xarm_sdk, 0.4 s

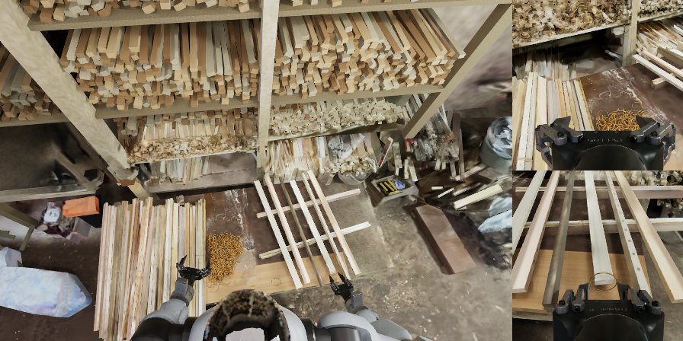R 262 -414 45, 73 17 -66, 23 -97 0, 44. L 301 232 241, 80 -11 -59, -16 -99 -4, 102. Camera 29 -9 1527, 49 -1 -87, 1 -100 1
right.set_servo_cartesian([262.2, -413.6, 44.5, 179.9, -48.4, 13.5])
right.set_gripper_position(369)
left.set_servo_cartesian([301.4, 232.3, 241.3, -175.9, -53.5, -12.7])
left.set_gripper_position(850)

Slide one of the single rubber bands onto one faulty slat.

right.set_servo_cartesian([267.5, -412.4, 38.9, 180.0, -48.1, 13.7])
right.set_gripper_position(316)
